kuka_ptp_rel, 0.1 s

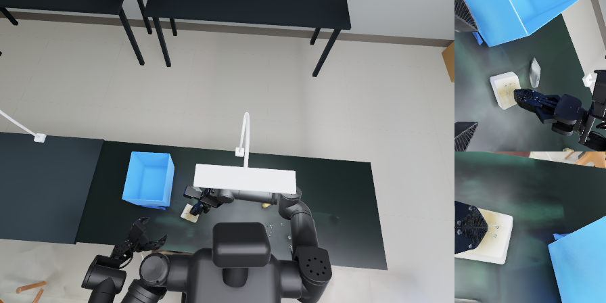R joints -62 -5 92 -87 -72 55 4, 253 208 64, -21 50 -84, 95 -9 -29, 1. L joints 90 25 48 -144 26 11 -35, 158 333 190, 56 -41 -72, -58 -81 0, 108. Camera 51 36 1382, 38 1 -92, 7 -100 2

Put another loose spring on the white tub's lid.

R: GRIP(14.3)
